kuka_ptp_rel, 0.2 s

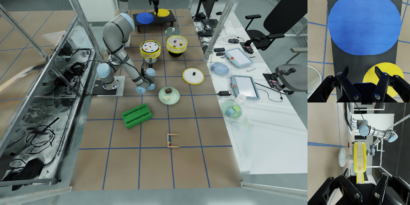R joints 62 -64 124 -59 -28 88, 399 -168 132, 0 100 0, 0 0 100, 88. L joints -44 -104 -103 -60 93 -144, 470 699 165, -2 8 -100, -18 98 8, 88. Camera 424 -1125 998, 0 49 -87, 100 -1 -1

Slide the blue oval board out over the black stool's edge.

L: PTP_REL {A1 0.74, A2 4.65, A3 -6.11, A4 1.51, A5 -0.04, A6 0.75}
